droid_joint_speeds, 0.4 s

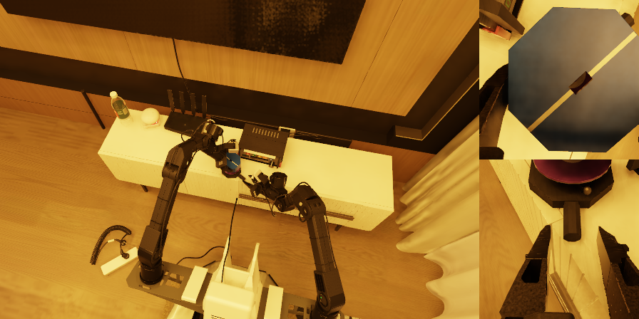R joints 34 132 -74 -51 22 -27, 436 56 33, 43 82 -36, 88 -47 -1, 32. L joints -13 119 -113 38 -24 58, 484 154 76, 17 -55 -82, -95 -31 1, 89. Camera -202 -51 1320, 49 12 -86, 24 -97 1

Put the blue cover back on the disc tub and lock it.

[0.01, 0.10, -0.16, 0.06, -0.01, 0.00, 0.68, 0.03, 0.03, 0.05, -0.07, -0.02, 0.02, 0.52]
